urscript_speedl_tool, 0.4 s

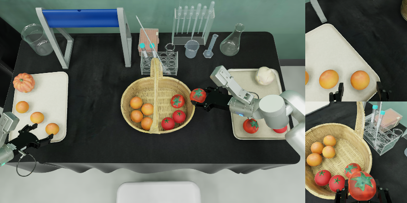R 151 723 291, -64 63 44, 58 1 82, 51. L -417 787 182, 36 70 61, 86 0 -51, 69. Camera 857, -2 93 35, 100 2 0

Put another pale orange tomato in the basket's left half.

speedl(in_tool([0.025, -0.118, 0.133, 0.48, -0.29, -0.38]), a=5) # right
rq_move(214) # right
speedl(in_tool([-0.030, 0.006, 0.095, 0.00, 0.00, 0.00]), a=5) # left
rq_move(148) # left
